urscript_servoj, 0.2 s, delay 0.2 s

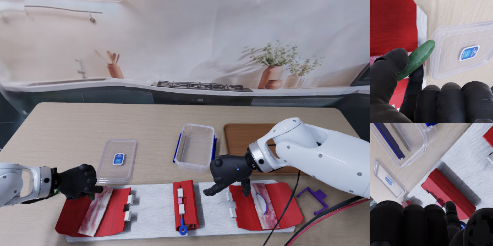R joints -35 -31 13 -99 -106 -43 -38, 387 -131 120, 6 -10 -99, -2 -99 10, 91, tips -43 -96 208, -35 -213 200, -10 -146 111, 0 -145 100, 18 -139 91. L joints 82 -23 -56 -92 90 -35 23, 381 310 52, -17 -7 -98, 66 -75 -5, 14, tips 23 139 197, 19 159 189, -2 137 116, 12 137 103, 26 136 94. Camera 84 -9 698, 69 0 -72, -1 -100 0
servoj([-0.6120, -0.5415, 0.2342, -1.7299, -1.8560, -0.7508, -0.6601]) # right
rq_move(7) # right
set_thumb([-0.043, -0.096, 0.208]) # right
set_index([-0.035, -0.213, 0.200]) # right
set_middle([-0.010, -0.146, 0.111]) # right
set_ring([0.000, -0.145, 0.100]) # right
set_little([0.018, -0.139, 0.091]) # right
servoj([1.4331, -0.3946, -0.9837, -1.5979, 1.5695, -0.6146, 0.4084]) # left
rq_move(219) # left
set_thumb([0.023, 0.139, 0.197]) # left
set_index([0.019, 0.159, 0.189]) # left
set_middle([-0.002, 0.137, 0.116]) # left
set_ring([0.012, 0.137, 0.103]) # left
set_little([0.026, 0.136, 0.094]) # left

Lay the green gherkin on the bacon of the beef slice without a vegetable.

servoj([-0.5760, -0.5988, 0.2032, -1.7275, -1.8103, -0.7696, -0.5768]) # right
rq_move(0) # right
servoj([1.2971, -0.4013, -0.8677, -1.5328, 1.8846, -0.6880, 0.7675]) # left
rq_move(238) # left
set_thumb([0.022, 0.138, 0.197]) # left
